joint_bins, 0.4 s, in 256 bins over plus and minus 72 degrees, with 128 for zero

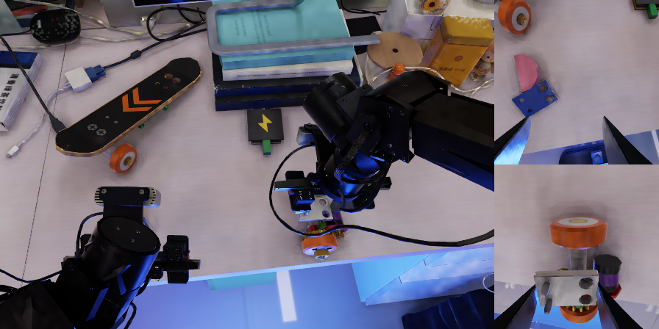R joints 27 103 76 -56 -11 28, 294 -112 65, 0 20 -98, 0 -98 -20, 54. L joints -44 70 36 -18 -22 -28, 262 135 80, 63 -14 -77, -15 -99 5, 67. Camera 77 17 605, 49 -5 -87, -11 -99 0

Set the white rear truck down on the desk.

128 128 128 128 128 128 38 123 132 129 126 117 117 198
